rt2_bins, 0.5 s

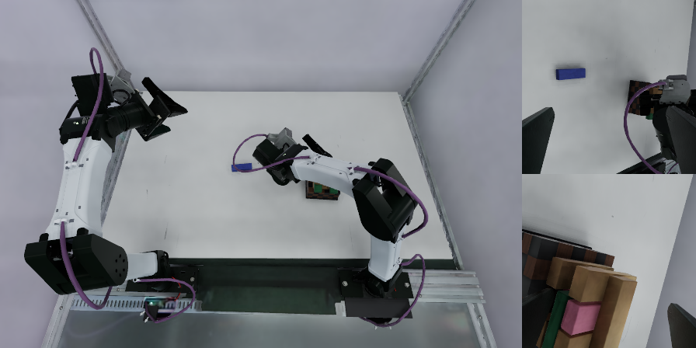R 346 -152 117, 69 -54 -49, 14 -56 81, 92. L 366 264 299, 75 -42 -51, 11 -68 72, 92. Camera -103 13 852, 48 2 -88, 2 -100 -1

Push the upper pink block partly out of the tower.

0 124 130 148 155 119 114 0 128 128 128 128 128 128 0
